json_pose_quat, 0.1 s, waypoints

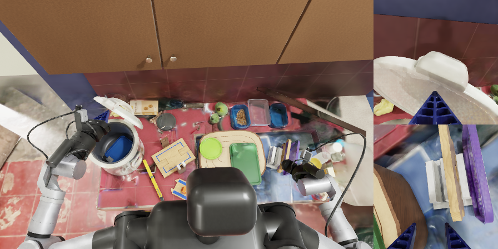R 290 -459 125, 57 -3 -82, -46 -84 -28, 34. L 474 358 436, 90 -33 -29, -28 -93 22, 0. Camera 8 49 1307, 41 -2 -91, -5 -100 -1
{"right": {"position": [0.290, -0.459, 0.125], "rotation": [0.069, -0.915, 0.271, -0.291], "gripper": 0.034}, "left": {"position": [0.474, 0.358, 0.436], "rotation": [0.174, 0.801, -0.049, 0.571], "gripper": 0.000}}

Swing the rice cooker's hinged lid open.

{"right": {"position": [0.269, -0.436, 0.127], "rotation": [0.087, -0.898, 0.287, -0.322]}, "left": {"position": [0.495, 0.345, 0.445], "rotation": [0.174, 0.810, -0.071, 0.556]}}
